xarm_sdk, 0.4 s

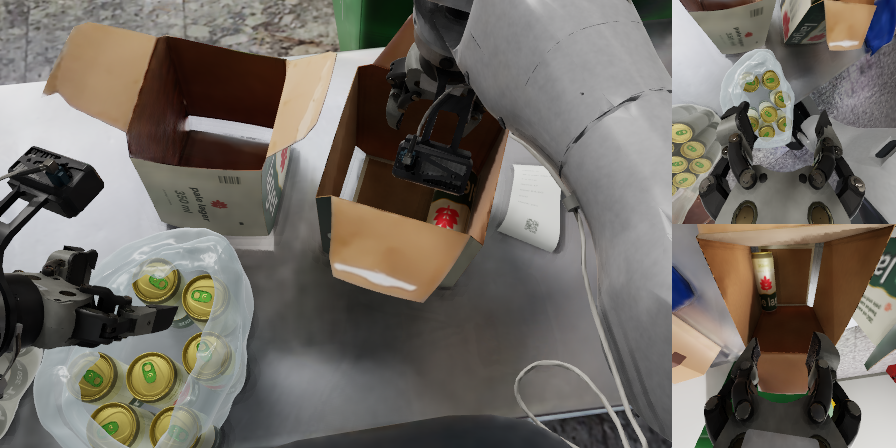R 529 -142 268, 0 1 -100, 41 91 0, 66. L 350 174 328, 26 -46 -85, -50 -81 30, 85. Camera 180 7 912, 35 -4 -94, -12 -99 0
right.set_servo_cartesian([528.8, -141.9, 268.3, 179.8, -0.2, 155.6])
right.set_gripper_position(469)
left.set_servo_cartesian([350.4, 174.5, 328.1, 160.8, -26.1, -22.8])
left.set_gripper_position(600)

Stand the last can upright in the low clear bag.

right.set_servo_cartesian([528.9, -142.0, 268.5, 179.7, -0.3, 155.5])
right.set_gripper_position(466)
left.set_servo_cartesian([344.8, 169.6, 332.2, 158.6, -25.1, -20.9])
left.set_gripper_position(604)
